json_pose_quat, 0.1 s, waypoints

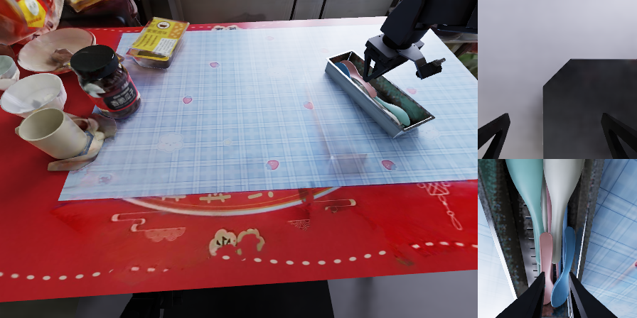R 663 -305 68, 7 2 -100, -42 91 -1, 25. L 219 274 -383, 35 0 -94, 0 -100 0, 99. Base. Camera 221 27 422, 50 0 -86, -1 -100 -1
{"right": {"position": [0.663, -0.305, 0.068], "rotation": [0.037, -0.216, 0.976, 0.001], "gripper": 0.025}, "left": {"position": [0.219, 0.274, -0.383], "rotation": [0.000, -0.984, 0.000, -0.180], "gripper": 0.099}, "base": [0.000, 0.000, 0.000]}

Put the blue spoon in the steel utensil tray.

{"right": {"position": [0.657, -0.289, 0.126], "rotation": [0.052, -0.216, 0.975, 0.002]}, "left": {"position": [0.220, 0.273, -0.383], "rotation": [-0.003, -0.982, 0.005, -0.186]}, "base": [0.000, 0.000, -0.001]}
